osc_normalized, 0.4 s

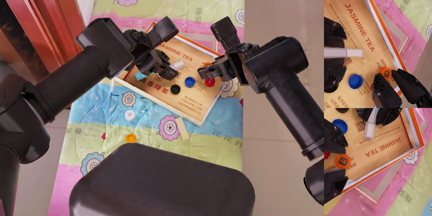R 603 -85 42, 42 36 -83, 64 -76 0, 29. L 590 34 39, 30 -47 -83, -84 -54 0, 18. Camera 51 3 1002, 39 4 -92, 10 -99 0

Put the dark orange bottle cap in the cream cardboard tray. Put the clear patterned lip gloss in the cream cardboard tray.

[-0.002, 0.000, -0.045, -0.004, -0.005, -0.002, 0.02, -0.005, -0.001, -0.043, 0.012, -0.003, -0.005, 0.30]
